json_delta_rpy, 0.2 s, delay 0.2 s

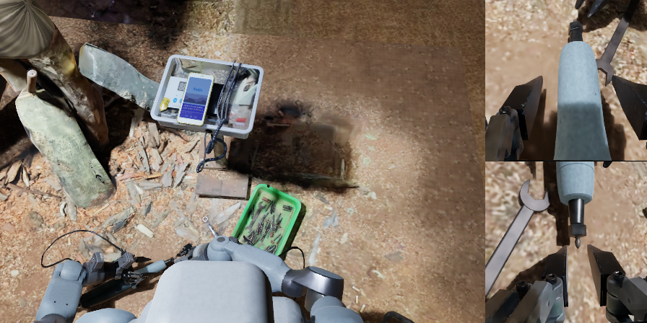R 305 222 34, 9 61 -79, 80 42 42, 19. L 271 320 38, 22 -75 -63, -85 -47 25, 60. Camera 5 -46 1545, 42 2 -91, 2 -100 -1

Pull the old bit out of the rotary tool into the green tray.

{"right": {"position": {"x": -0.5, "y": 2.9, "z": -1.9}, "grip": 0.17}, "left": {"position": {"x": 1.6, "y": -3.8, "z": -3.2}, "grip": 0.54}}
